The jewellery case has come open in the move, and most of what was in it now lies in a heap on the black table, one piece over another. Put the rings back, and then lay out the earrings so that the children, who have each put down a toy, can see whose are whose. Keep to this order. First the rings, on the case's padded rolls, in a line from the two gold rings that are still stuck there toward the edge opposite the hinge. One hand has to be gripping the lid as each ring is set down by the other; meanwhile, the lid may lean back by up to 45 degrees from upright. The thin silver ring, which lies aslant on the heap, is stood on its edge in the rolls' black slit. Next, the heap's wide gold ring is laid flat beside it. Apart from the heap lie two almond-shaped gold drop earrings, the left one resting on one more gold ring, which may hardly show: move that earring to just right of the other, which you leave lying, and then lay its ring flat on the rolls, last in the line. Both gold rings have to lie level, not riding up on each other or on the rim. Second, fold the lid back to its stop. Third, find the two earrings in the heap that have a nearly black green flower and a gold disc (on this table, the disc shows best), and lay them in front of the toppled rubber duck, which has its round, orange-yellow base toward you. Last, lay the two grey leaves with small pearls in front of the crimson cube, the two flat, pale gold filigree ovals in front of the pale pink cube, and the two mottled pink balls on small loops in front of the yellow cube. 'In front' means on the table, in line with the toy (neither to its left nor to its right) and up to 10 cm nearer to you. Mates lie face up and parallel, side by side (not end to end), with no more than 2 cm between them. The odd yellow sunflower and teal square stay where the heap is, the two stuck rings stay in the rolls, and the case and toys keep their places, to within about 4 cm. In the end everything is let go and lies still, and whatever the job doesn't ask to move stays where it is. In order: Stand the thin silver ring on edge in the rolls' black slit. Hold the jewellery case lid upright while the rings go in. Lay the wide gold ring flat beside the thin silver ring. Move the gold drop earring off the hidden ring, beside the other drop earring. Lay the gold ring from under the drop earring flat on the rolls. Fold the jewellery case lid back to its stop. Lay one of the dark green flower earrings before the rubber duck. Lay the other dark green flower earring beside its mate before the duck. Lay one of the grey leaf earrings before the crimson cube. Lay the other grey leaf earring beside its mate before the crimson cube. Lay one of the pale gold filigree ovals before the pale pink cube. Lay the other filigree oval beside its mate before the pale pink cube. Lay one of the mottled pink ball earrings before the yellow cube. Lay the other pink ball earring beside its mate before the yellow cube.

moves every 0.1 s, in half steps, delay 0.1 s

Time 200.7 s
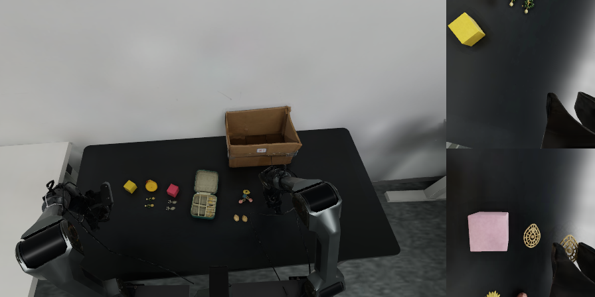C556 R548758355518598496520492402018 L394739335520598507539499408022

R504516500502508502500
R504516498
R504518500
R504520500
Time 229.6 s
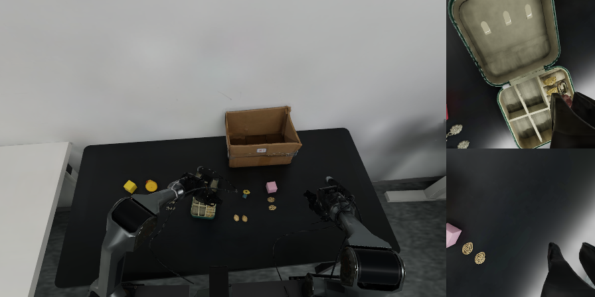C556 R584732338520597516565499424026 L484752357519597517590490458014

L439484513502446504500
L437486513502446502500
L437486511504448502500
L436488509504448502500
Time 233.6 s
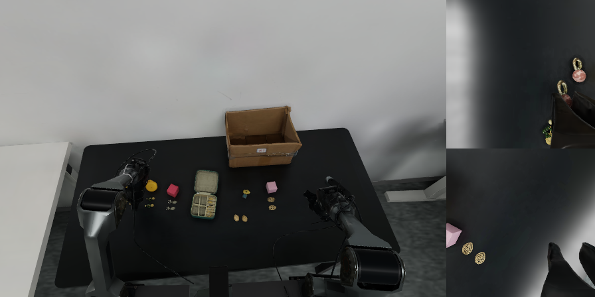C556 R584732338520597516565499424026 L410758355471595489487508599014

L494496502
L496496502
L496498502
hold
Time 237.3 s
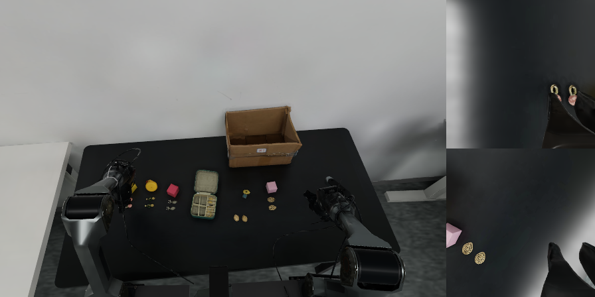C556 R584732338520597516565499424026 L400752352474596493488504599022

L433436433496522494500
L435436437500522494500
L437436437502522496500
L446446448504518498500
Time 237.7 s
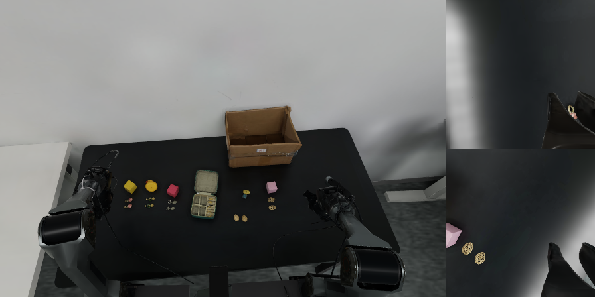C556 R584732338520597516565499424026 L389743342475597495498505600022

L454454456504516498500
L473470475504510498500
L490484490502506498500
L500492500
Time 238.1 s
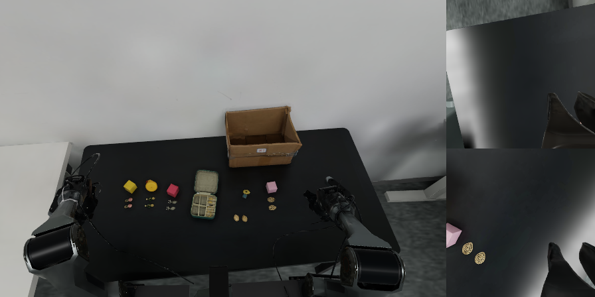C556 R584732338520597516565499424026 L380735334476597498507503600022

L504496502
L504496502
L504496502
L502496502
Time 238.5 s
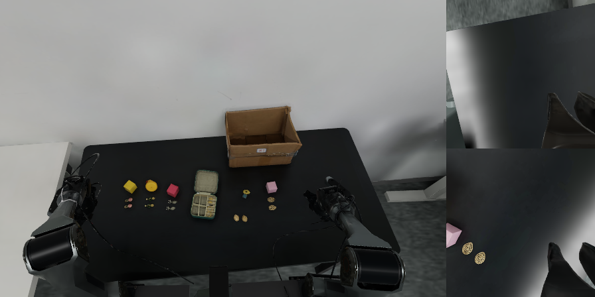C556 R584732338520597516565499424026 L380735334476597498507503600022

L502496502
hold
hold
hold
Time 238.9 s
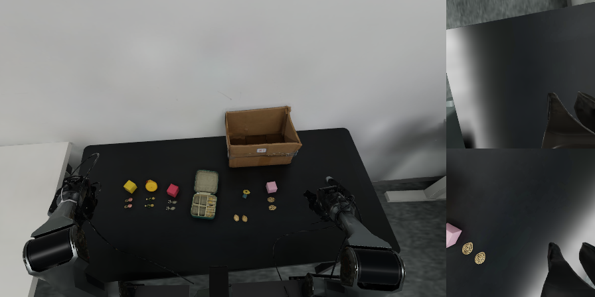C556 R584732338520597516565499424026 L381734334477597499507503600022

hold
hold
hold
hold
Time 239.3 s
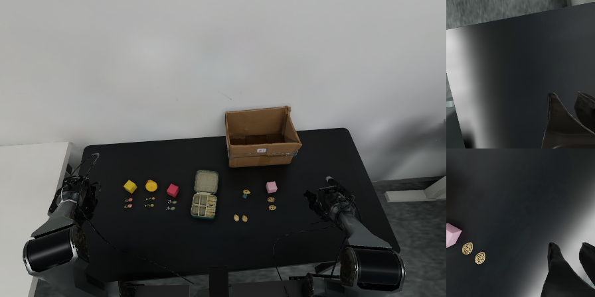C556 R584732338520597516565499424026 L381734334477597499507503600022

hold
hold
hold
hold
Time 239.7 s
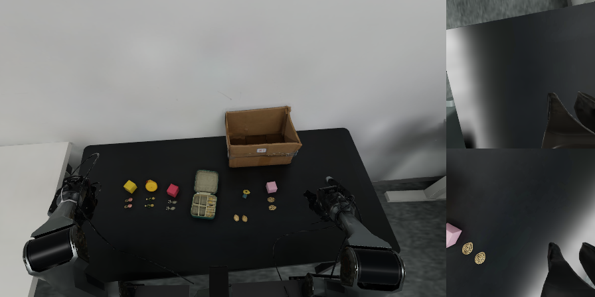C556 R584732338520597516565499424026 L381734334477597499507503600022

hold
hold
hold
hold
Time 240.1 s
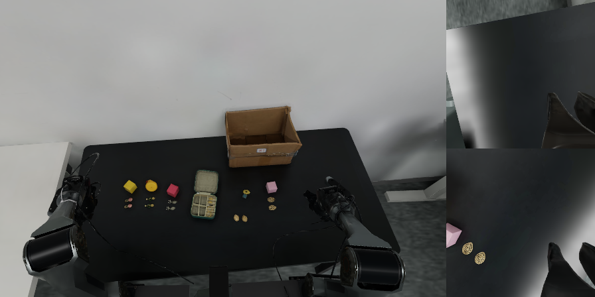C556 R584732338520597516565499424026 L381734334477597499507503600022

done
